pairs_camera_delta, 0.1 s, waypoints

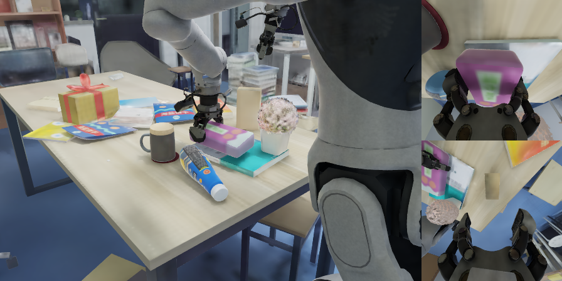R 186 -307 1192, -25 87 42, 21 -38 90, 95. L -4 -14 1084, 1 92 39, 68 -30 68, 101. Camera 466, -1 -92 -39

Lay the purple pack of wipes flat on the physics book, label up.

R: position x=+1 y=-1 z=+0 rotation rx=+0.1 ry=-0.5 rz=-0.1 grip=+1 | L: position x=+2 y=+10 z=+6 rotation rx=-0.1 ry=-0.2 rz=+0.6 grip=-39
